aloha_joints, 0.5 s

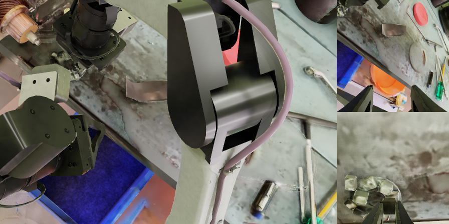R joints 18 118 80 -53 0 63, 354 -117 31, -1 0 -100, -71 -70 0, 11. L joints -62 76 35 5 -5 -61, 188 -96 142, 45 -67 -59, -18 -71 68, 38. Camera -1 0 707, 34 -34 -88, -12 -94 32
[-1.082, 1.334, 0.616, 0.085, -0.081, -1.056, 0.42, 0.311, 2.057, 1.398, -0.919, -0.005, 1.096, 0.12]

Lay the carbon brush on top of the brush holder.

[-1.082, 1.334, 0.616, 0.085, -0.081, -1.056, 0.44, 0.311, 2.058, 1.384, -0.904, -0.005, 1.096, 0.00]
